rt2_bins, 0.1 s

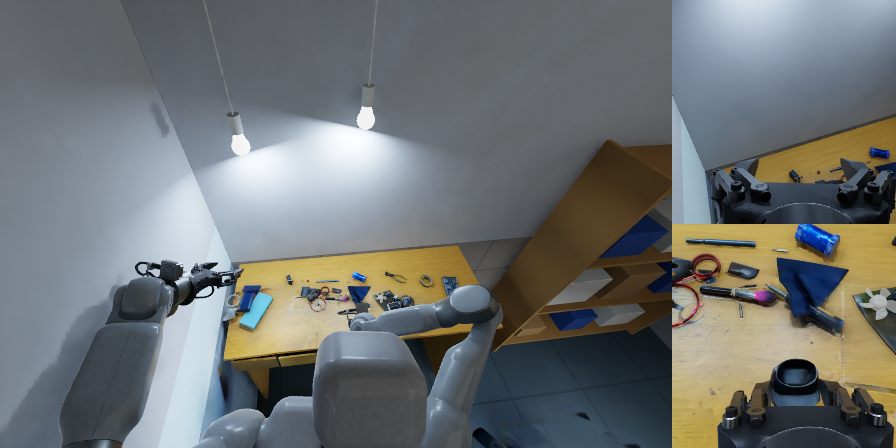R 469 -91 57, 49 1 -87, 13 -99 6, 50. L 415 334 517, 78 -23 -59, -26 -97 3, 89. Camera -84 11 1212, 70 0 -71, 2 -100 1

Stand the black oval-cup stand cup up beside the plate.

0 124 131 123 130 127 129 145 128 128 128 128 128 128 0
